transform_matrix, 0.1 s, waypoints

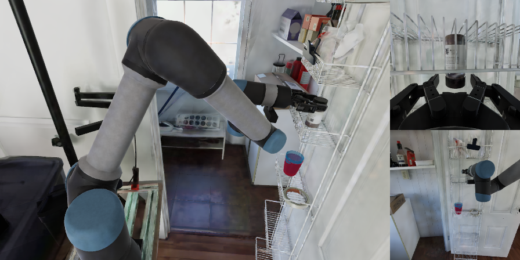R 649 340 330, 99 -9 -13, 10 100 0, 70. Camera 204 -310 635, 4 85 -53, 100 -4 1
matrix: -0.128 0.095 0.987 0.649 0.013 0.995 -0.095 0.340 -0.992 0.001 -0.129 0.330; gripper: 0.070

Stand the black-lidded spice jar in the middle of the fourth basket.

matrix: -0.134 0.097 0.986 0.629 0.010 0.995 -0.097 0.341 -0.991 -0.004 -0.134 0.330
